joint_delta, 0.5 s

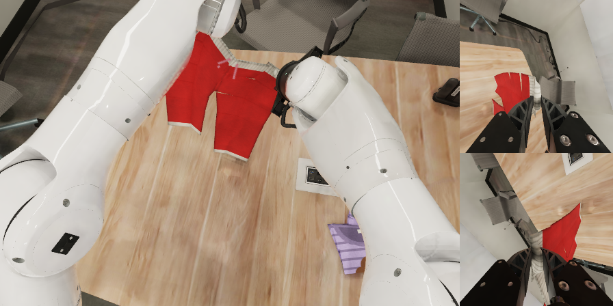R joints 64 -80 -66 -82 -76 -22 -24, 597 -61 475, 68 23 -70, -72 40 -57, 15. L joints -60 -93 64 -49 127 -17 66, 611 132 596, 68 27 -68, 73 -23 64, 11. Camera 90 -53 1054, 45 10 -89, 21 -98 0

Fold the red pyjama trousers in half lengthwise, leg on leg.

R468464483578449510467485 L539519491533485500473489
